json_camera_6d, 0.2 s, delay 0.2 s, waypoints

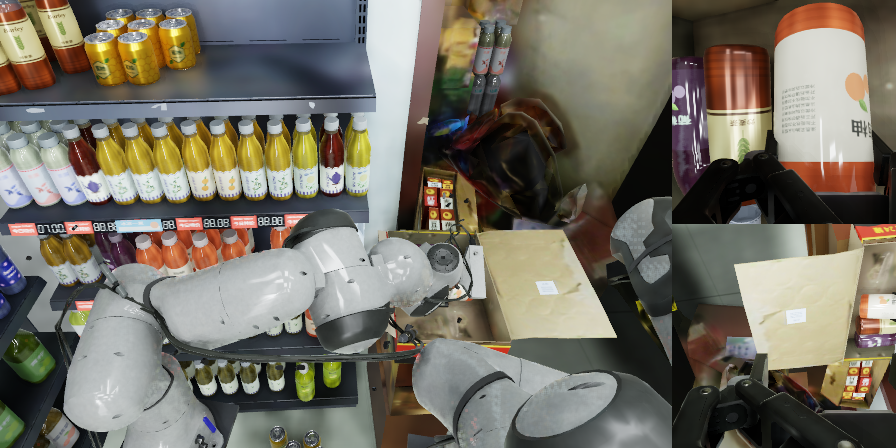R 538 104 803, 6 33 94, -99 -9 9, 89. L 302 180 1274, 21 32 92, -5 95 -31, 63. Camera 1022, 0 -74 -68
{"right": {"position": [0.538, 0.104, 0.803], "rotation": [-0.110, 0.940, -0.323, -0.992, -0.085, 0.090], "gripper": 0.089}, "left": {"position": [0.302, 0.180, 1.274], "rotation": [0.976, -0.025, -0.216, -0.045, 0.948, -0.315], "gripper": 0.063}}

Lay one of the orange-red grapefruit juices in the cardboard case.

{"right": {"position": [0.539, 0.105, 0.803], "rotation": [-0.113, 0.939, -0.325, -0.992, -0.086, 0.096], "gripper": 0.089}, "left": {"position": [0.303, 0.176, 1.310], "rotation": [0.976, -0.022, -0.216, -0.044, 0.954, -0.295], "gripper": 0.024}}
